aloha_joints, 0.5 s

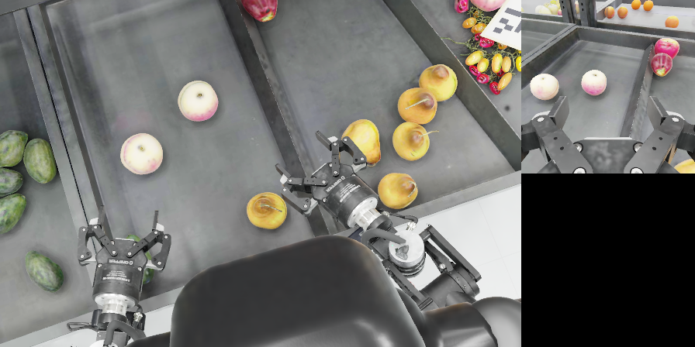R joints -17 -8 64 92 13 4 -4, 346 -127 225, 83 44 -34, 46 -89 -3, 87. L joints 26 6 -63 -91 -5 -14 -7, 309 175 211, 92 -25 -31, 29 95 10, 87. Camera 85 -4 1309, 21 -5 -98, -22 -98 0
[0.451, 0.104, -1.100, -1.592, -0.083, -0.242, -0.121, 1.00, -0.294, -0.140, 1.108, 1.608, 0.231, 0.066, -0.066, 1.00]

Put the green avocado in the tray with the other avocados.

[0.512, 0.100, -1.017, -1.591, -0.067, -0.152, -0.250, 1.00, -0.330, -0.160, 1.009, 1.634, 0.203, -0.092, 0.022, 1.00]
